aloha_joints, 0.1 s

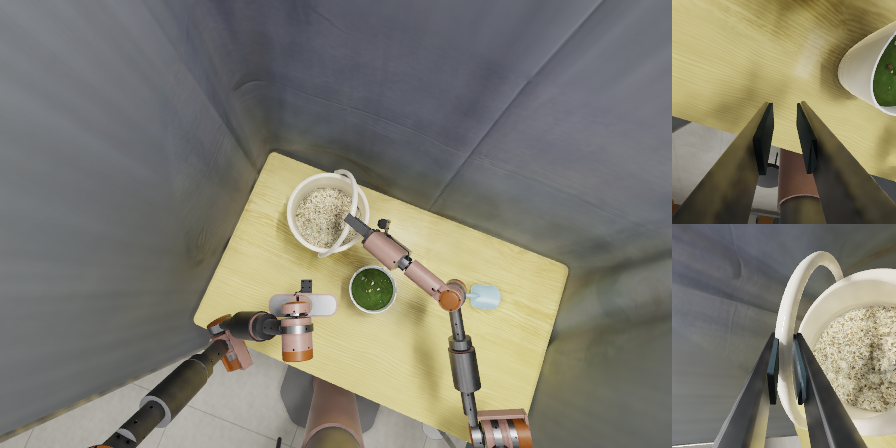R joints 140 -102 -118 -52 76 44 8, 589 162 268, 36 91 -19, 26 -29 -92, 11. L joints -116 -95 139 -120 -26 139 -87, 362 195 183, -1 -1 -100, 34 -94 0, 19. Camera 420 141 1117, 17 6 -98, 34 -94 0
[-2.032, -1.664, 2.418, -2.095, -0.445, 2.424, -1.513, 0.24, 2.437, -1.776, -2.053, -0.906, 1.322, 0.769, 0.136, 0.14]

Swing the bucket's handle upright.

[-2.032, -1.664, 2.418, -2.095, -0.445, 2.424, -1.513, 0.23, 2.535, -1.834, -2.125, -0.837, 1.303, 0.764, 0.149, 0.12]
